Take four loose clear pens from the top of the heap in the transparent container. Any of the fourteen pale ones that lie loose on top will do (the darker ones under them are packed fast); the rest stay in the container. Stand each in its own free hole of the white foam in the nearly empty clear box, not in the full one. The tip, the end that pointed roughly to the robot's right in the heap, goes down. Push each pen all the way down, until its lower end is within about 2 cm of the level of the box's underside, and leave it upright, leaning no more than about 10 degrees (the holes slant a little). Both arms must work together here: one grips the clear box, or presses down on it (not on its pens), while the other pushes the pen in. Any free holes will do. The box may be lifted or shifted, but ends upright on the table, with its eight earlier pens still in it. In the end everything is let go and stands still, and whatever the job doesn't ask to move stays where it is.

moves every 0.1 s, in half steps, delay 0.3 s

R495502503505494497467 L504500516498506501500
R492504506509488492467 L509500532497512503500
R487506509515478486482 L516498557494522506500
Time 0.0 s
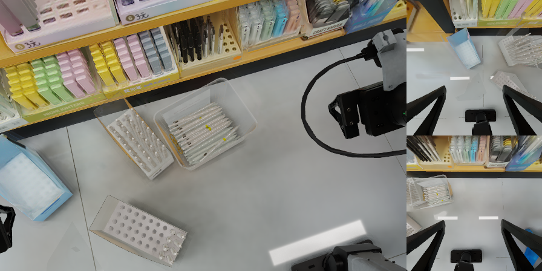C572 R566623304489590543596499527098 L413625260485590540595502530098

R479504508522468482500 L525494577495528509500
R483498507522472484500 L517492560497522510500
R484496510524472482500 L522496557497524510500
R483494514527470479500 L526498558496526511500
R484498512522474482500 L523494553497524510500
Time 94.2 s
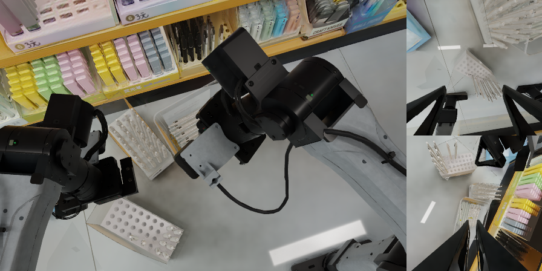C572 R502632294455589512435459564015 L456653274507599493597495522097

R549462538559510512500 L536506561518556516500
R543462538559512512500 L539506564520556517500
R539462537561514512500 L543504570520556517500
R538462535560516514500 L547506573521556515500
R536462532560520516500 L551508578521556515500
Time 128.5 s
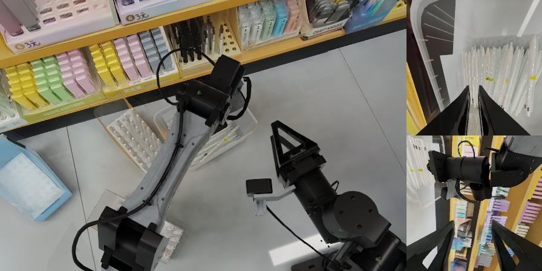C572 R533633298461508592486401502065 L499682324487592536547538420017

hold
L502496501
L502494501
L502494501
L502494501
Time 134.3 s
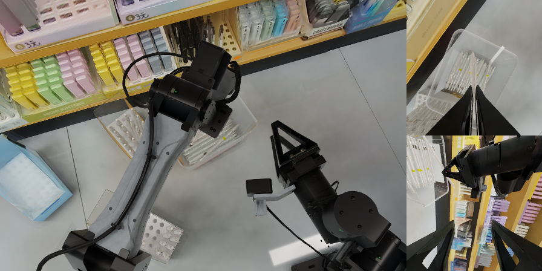C572 R533633298461508592486401502065 L506661317519593530586498450008

L536398471488468444493
L535396469485470445493
L535392467483470445493
L537386469483472445493
L536388465481474446493
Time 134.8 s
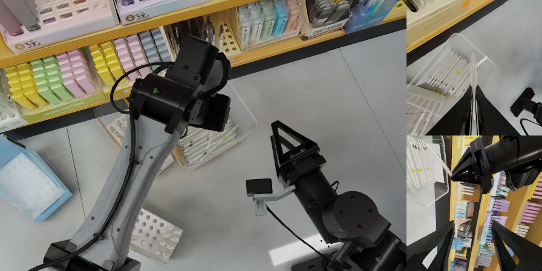C572 R533633298461508592486401502065 L508653314537589526591471471008

L544392465479476445493
L552398466477476447493
L569414473477480451493
L577428480480486456493
L579436482485490462493
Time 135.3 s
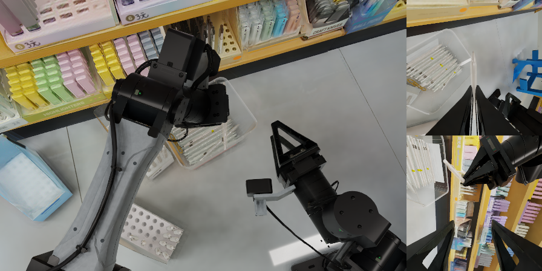C572 R533633298461508592486401502065 L513643313556580522582443497008

L565444484492496472493
L563456486492498477493
L556464488494498479493
L552468489493500481493
L550468488495500482493
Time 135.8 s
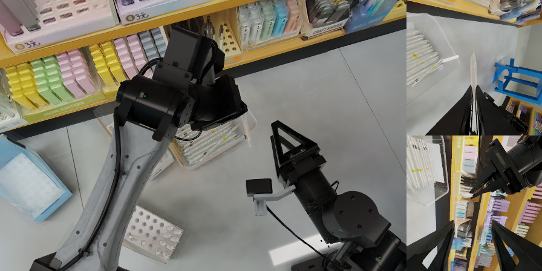C572 R533633298461508592486401502065 L520639312565573521573432509008

L548472487495502484493
L546470487496502484493
L544468486496502484493
L546466487498502485493
L540464485500504487493
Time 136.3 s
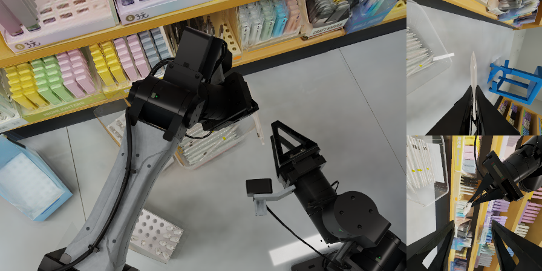C572 R533633298461508592486401502065 L524640313568570519569429515008

L534464485502504488493
L529464486504506489493
L524464484503506490493
L524466484503506490493
L524468484502506492493
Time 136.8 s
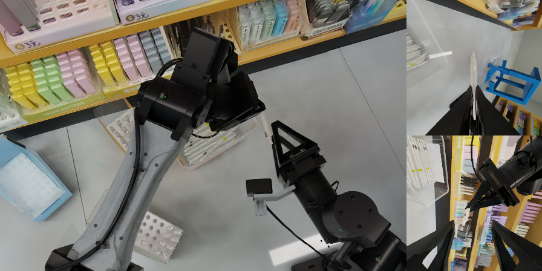C572 R533633298461508592486401502065 L527640313570569519567427518008

L519470485502504492493
L514478488502504494493
L504492493
L499492498
L498494499
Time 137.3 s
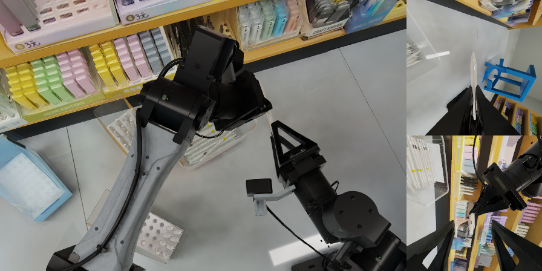C572 R533633298461508592486401502065 L530636311573566517564425516008

L496494499
L496494499
L496496499
L498494499
L498496499
L498494499
L498496499
L498494499
L498496499
R500500500500500500460 L498496499
R498500499500500500460 L498496499
R498500499500500500460 L499496498
R498500499500500500474 L499496498
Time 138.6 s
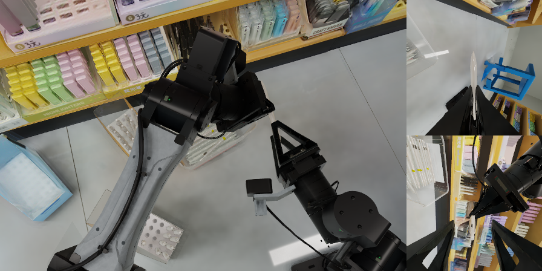C572 R533633298461508592486401502048 L530636311573566517564425516008

R500500500500500500485 L499496498
R502500501498500499494
R501500502498500499494
R502500501498500499494 L498498499500500500540
L498496499500500500540
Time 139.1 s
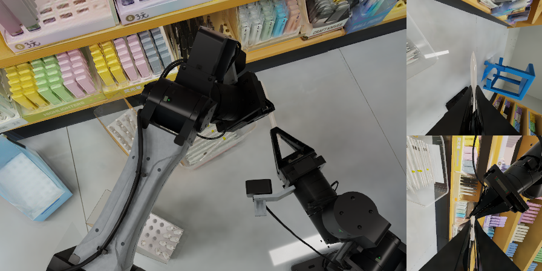C572 R533633298461507592486401502008 L530636311573566517564425516008

L484486499500500500540
R499496502 L469476499499500502540
R485486500498494501494 L441478501496496505540
R471478498492490500494 L417482506494492506527
R468478496492488500494 L417506506489490509510
R455480490484484497494 L415520503486488512500
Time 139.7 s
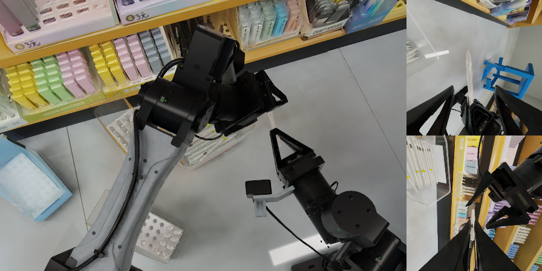C572 R533634298461510591485401504008 L528631310574565519564424515088

R443486482476478495494 L419528498485488516500
R439486481475478494494 L424534496483488516500
R438488477471476493494 L415540497482484519500
R439498473469476491494 L409544495479482521500
R444504472469478491494 L414542495482484519500
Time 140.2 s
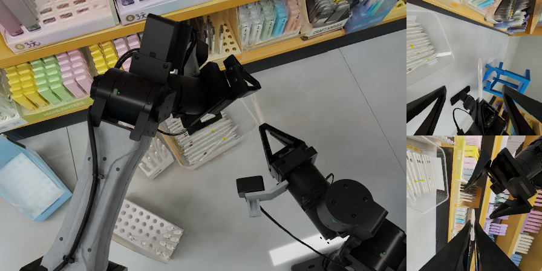C572 R524627298452518586483402511008 L512630312569570521565428524097

R445504467467478490494 L411540490482484519500
R444506464466478489494 L409542485479484521500
R448506465468480488494 L417540485480484519500
R449508461466478488494 L414542480480484519500
R451512456464478487494 L411546475477482520500
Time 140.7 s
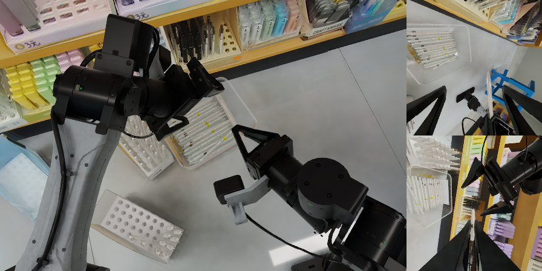C572 R512624295444534575476406525008 L495635312560577521568437538097

R455514457466480488494 L416542474478484518500
R454516452467480486494 L415540472478484518500
R455518449464482483494 L414544465475484520500
R461516450467484486494 L421544463474486517500
R463518449465484483494 L419544458473484519500
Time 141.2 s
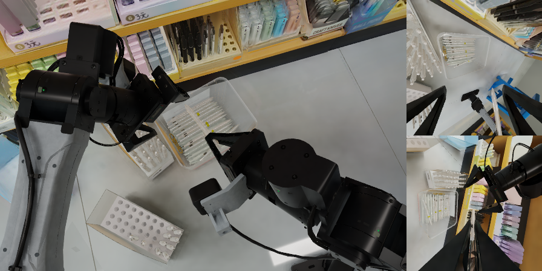C572 R501622290438550560468413538008 L480640309551584520567447552097

R467522444464484483494 L418546454471484518500
R468522446464484483494 L423544451472486517500
R468524442464484481494 L424542447472484517500
R471528439463486478494 L423544443469484518500
R474526440465486479494 L430542443470486516500
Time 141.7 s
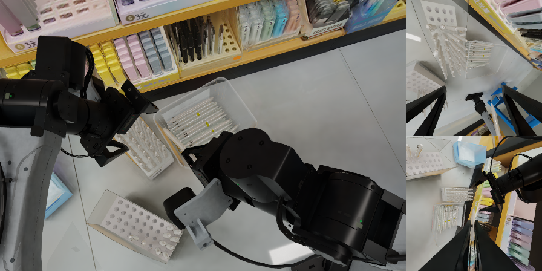C572 R491621283436564544458424549008 L465645302541590514564460565097

R477528439463488478494 L429544438468484515500
R480532435461488476494 L429546432466484515500
R481530438463488476494 L437544433466486515500
R485532433462488474494 L438542431466486515500
R489534432462490474494 L443540428466486515500
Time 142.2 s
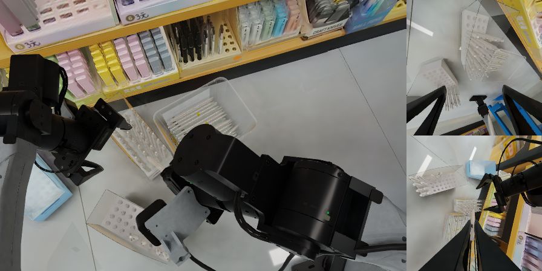C572 R484622275440576527448438559008 L452651294534594506560473576097

R491532433464490474494 L445540427467486513500
R499530448471492479494 L459530443472490510500
R504528453475494480494 L465526450474490509500
R507526458479494481494 L471524451474492509500
R503524457480494483494 L472526448475492507500
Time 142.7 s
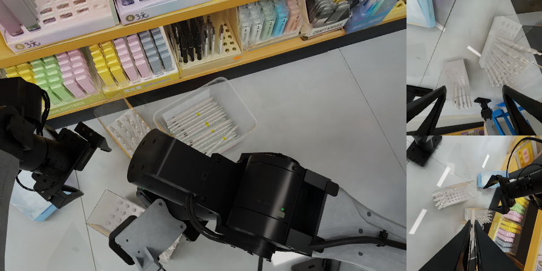C572 R478624266447584510440455566008 L442657284527596497554487583097

R502524461480494483494 L475522453475492507500
R502524465482494484494 L478520456477492506500
R503522470484494485494 L481518459477492506500
R504522468486494485494 L481518459477492506500
R506520468485494487494 L483516461479492506500
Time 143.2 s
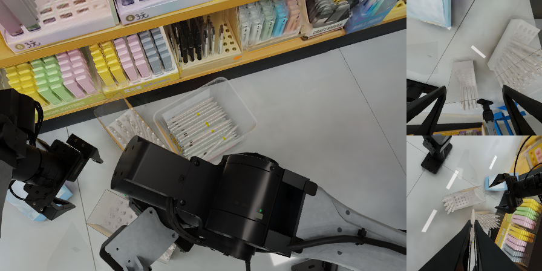C572 R478625262452588502436464568008 L438659279525597493552493585097

R503520470485494487494 L483516461478492504500
R504520474487496488494 L484514464480494504500
R505520478489496488494 L487512469482494503500
R506520479490496491494 L490512470482496503500
R506518481492496491494 L493510475483496501500
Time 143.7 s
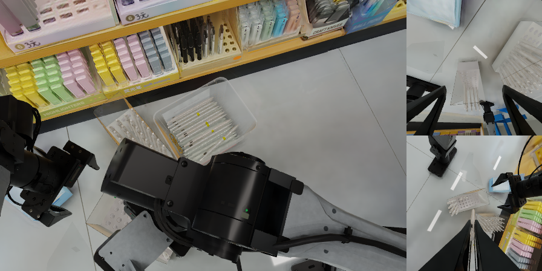C572 R477626260455589498435469569008 L436661276523597490550497587097

R506516481492496491494 L492510477483496501500
R505516483492496491494 L492510477483496501500
R505516485494496494494 L492510477483496501500
R503512490495498494494 L494510479485496502500
R502506494 L496510484487498500500
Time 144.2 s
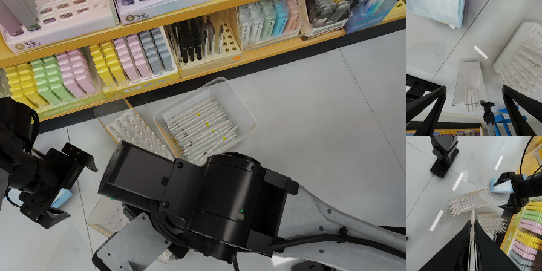C572 R477627258457590495434472569008 L436661275523597489549498587097

R503506497 L499510491491500501500
R502504501 L499510496494500500500
L500508500
L502506501
hold
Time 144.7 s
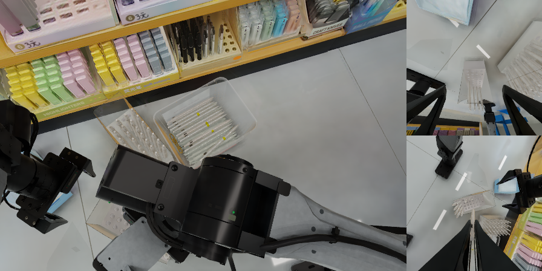C572 R478628257459591493432475569008 L435662272522596484548503587097

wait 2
R498512501 L503512503497500491500
R495524503499500496494 L505524504491500483500
R488552505499500491494 L513534498487500473500
R481564507499500489494 L523534492488502471500
R481558507499500491494 L526518491493504475500
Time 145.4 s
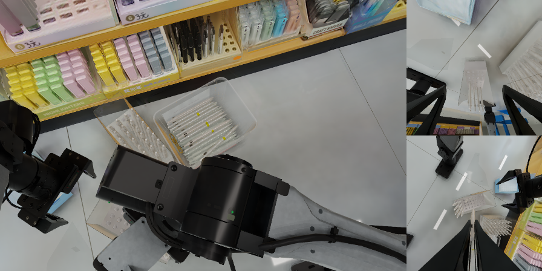C572 R478630257461592492432477569008 L435664272524595481548505588097

R479552506500500492494 L535508490498504480500
R481542507502500494494 L536506490499504483500
R484540505502500494494 L538508486500502485500
R488534505 L531502495504502489500
R488532505502502494494 L530496499507502492500
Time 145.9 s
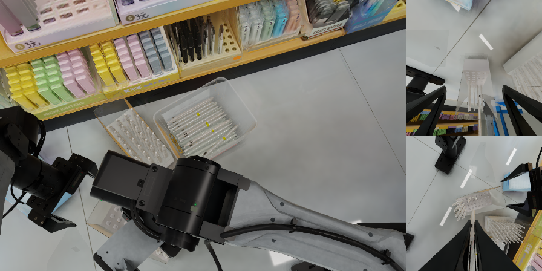C572 R476641257468594490430484570008 L438670270535590473547507588097

R490526505 L529490502510502495500
R490524505504502495494 L527488500511502497500
R492526506 L527484500511502497500
R492524506502500494494 L525482501511500497500
R494524506 L524484503511500497500
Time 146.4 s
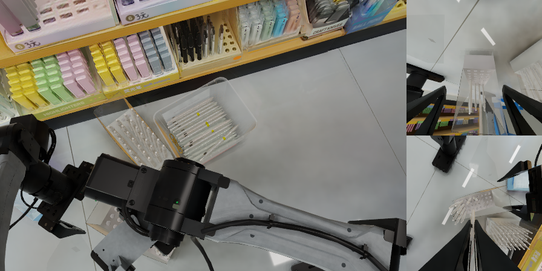C572 R474646258471595489430487570008 L442673267539587470548509587097

R494522506504500495494 L523486501509498497500
R496516505 L520486504511500497500
R498510506 L515484505511500497500
R498508506 L512484508511500497500
R499506504 L510484507509500497500
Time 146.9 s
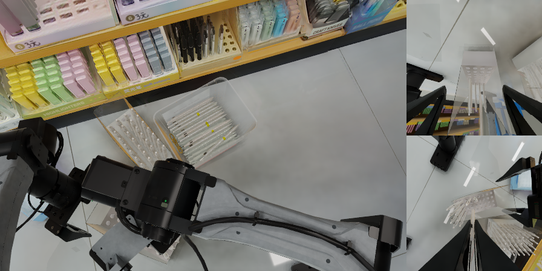C572 R473650258474596488430489570008 L445673266538587470549508587097

R499506504 L510484507509500499500
R501506504 L511484505509500499500
R501506504 L509484505509500499500
R501506504 L507488504507500498500
R499504502 L503496503
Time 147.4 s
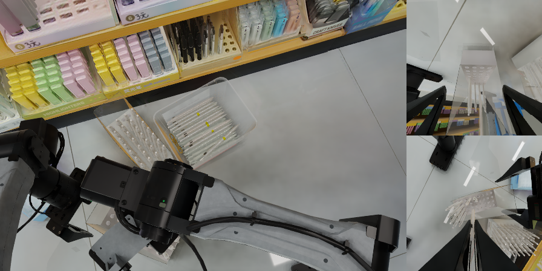C572 R473650258474596489430489570008 L445673266538588472549506587097

hold
hold
hold
hold
R499506496499500498494 L499502502498500499476
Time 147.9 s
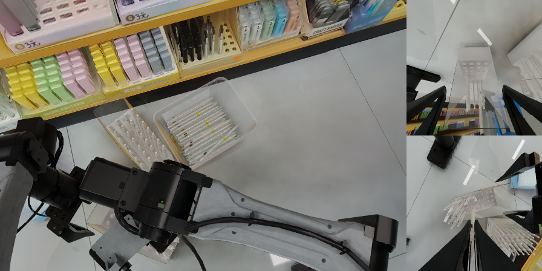C572 R473651258475596491430488570008 L446671267539589475549503587097

R499510491 L501502502498500499476
R498512493 L501502504498500499486
R497514495499500498494 L501502502
R496514501499500498494 L501502502
R495516503497502495494 L501502502
R495518503 L501502502
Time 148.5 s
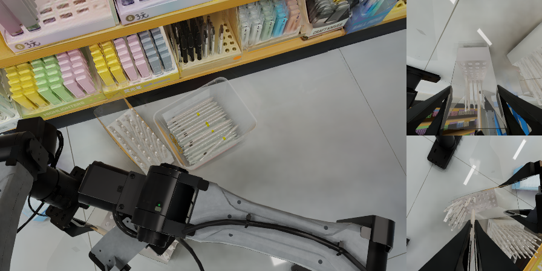C572 R472653257475596490429489570008 L446671267539589475549503587076

R496510501 L501502504
L501502504
hold
hold
hold
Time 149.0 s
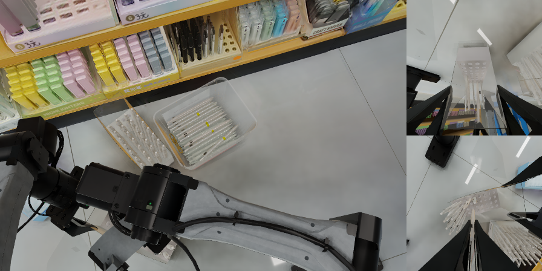C572 R472656258478597489429491570008 L446671267539588475549503587076

hold
hold
hold
hold
hold
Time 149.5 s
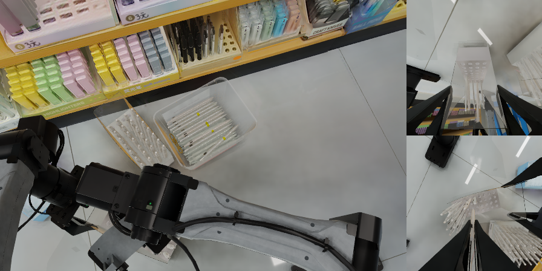C572 R472656258478597489429492570008 L447671267539588474549503587076

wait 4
R499502502500498500494 L500502500500500500494
R499508502501496498494 L500502500500500500494
R498514501499496496494 L500502500500500500494
R497522503499496496494 L500502500500500500504
R497528503500496494494
R498530501498496493494
R498542501500496494494
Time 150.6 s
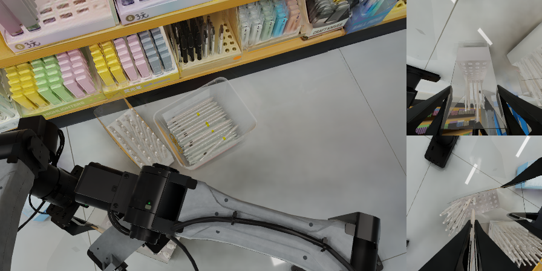C572 R471657258478597489429492570008 L447671267540588474549504587076

R499548502
R499550502
R502548501
R499538502
R499534502
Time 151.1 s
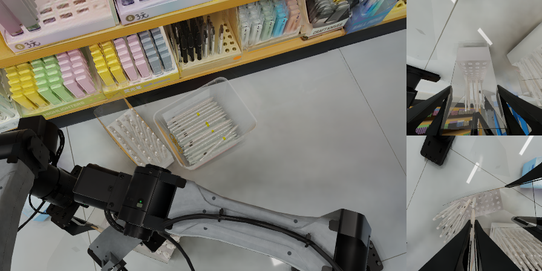C572 R471663258482598488429495570008 L447671267540588474549504587076

R499530502
R501528502
R502528501
R502528501
R502522501
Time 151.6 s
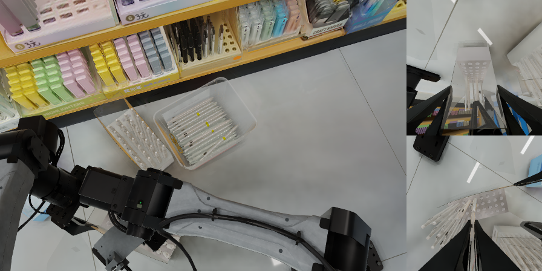C572 R470668258481598488429495570008 L447671267540588474549504587076

R502516501
R502512501
R504512501
R504512501
R504510501
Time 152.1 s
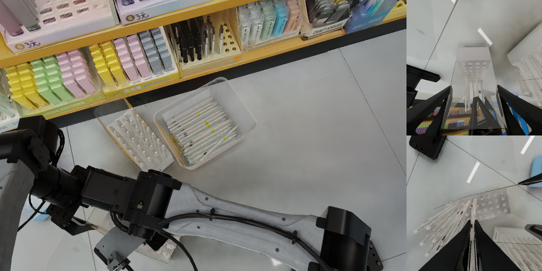C572 R470670258481598488429495570008 L447671267540588474549504587076

R504508501
R506508500
R506508500
R504508501
R504508501
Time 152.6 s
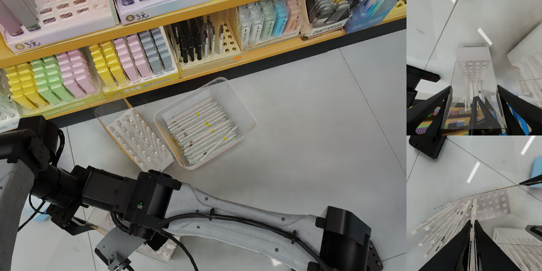C572 R470670258481598488428495569008 L447671267540588474549504587076

R504508501
R504508501
R504508501
R504508501
R504506501
R504502501499500496514 L500500500500500500523
R504496501499500496507 L500500500500500500523
R501480502 L488482507506500500515
R499458502 L474456511514500502500
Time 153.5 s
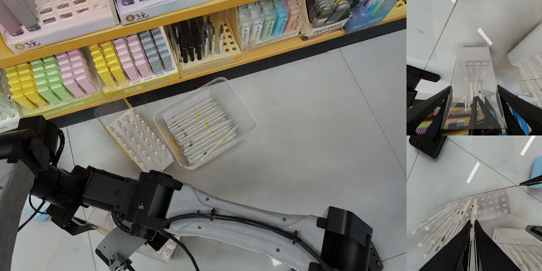C572 R470670258481597488427494569014 L447672267540588474549504587090

R499424502 L464432516524506503500
R502400501 L455414518532514506500
R521398513499502504500 L469422505531528507500
R540408525499502504500 L486434491528540513500
R546436520 L497450482519536512500
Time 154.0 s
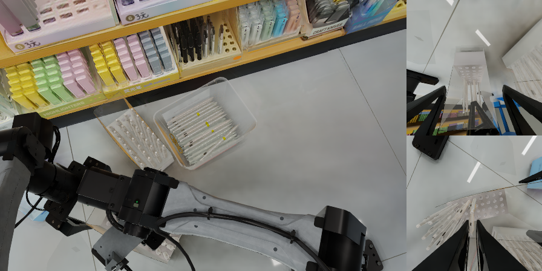C572 R469664258481597489427494568015 L443669272540590481549497587098

R553428533502504507500 L501458484519538514500
R553414539505502518500 L505460485521540515500
R550412536506500523500 L504460487521536515500
R556418542511500524500 L504460489521538515500
R556428542513498525500 L503466490523540515500
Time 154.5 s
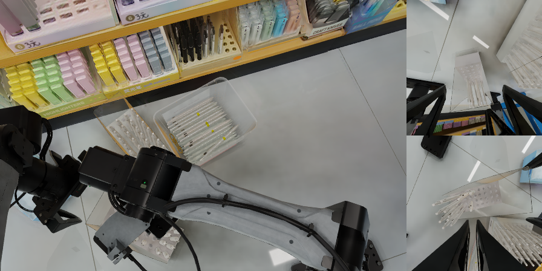C572 R476655266480597490428492569015 L443665272532593484566490574098

R546440535512498522500 L500470492521538515500
R545436543521500527500 L502468494523542515500
R548434548526500531500 L503468497522546517500
R537444536522500525500 L501470496519538514500
R533440542528500525500 L502470499521540515500
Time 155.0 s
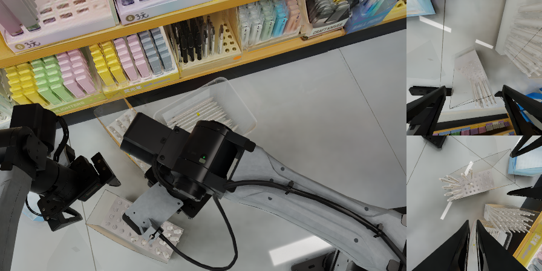C572 R487648274470595498430480569015 L447663272523596486581489557098

R531446543534502527500 L501466502524544516500
R540454546538504526500 L506464508528550519500
R543448551544506528500 L509462511528554519500
R536442555548506529500 L507462517528556519500
R530446553548508529500 L506460521530556520500
